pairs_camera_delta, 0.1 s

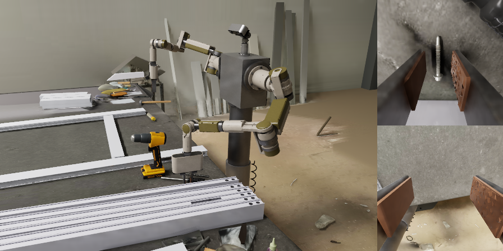R -232 -243 2209, -2 94 35, -15 -35 93, 61. L -4 295 1640, 1 94 34, 96 -11 27, 27. Camera 865, 0 -94 -34

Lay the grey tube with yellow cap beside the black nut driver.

R: position x=-10 y=+11 z=+66 rotation rx=-0.3 ry=+10.5 rz=+3.2 grip=-1 | L: position x=-1 y=-43 z=-17 rotation rx=-0.2 ry=-0.3 rz=-0.1
